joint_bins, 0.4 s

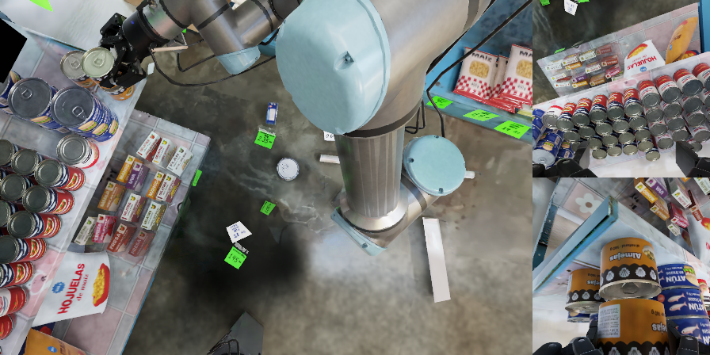R joints 81 -64 116 -175 -35 -50, 642 -45 676, 43 77 -47, -87 50 1, 66. L joints 72 -127 112 -103 -81 -16, 373 367 918, 47 1 -88, -1 100 0, 87. Camera 153 -4 1340, 11 -13 -99, -77 -64 0

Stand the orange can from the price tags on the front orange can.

128 130 128 126 128 128 76 128 128 128 128 128 128 255
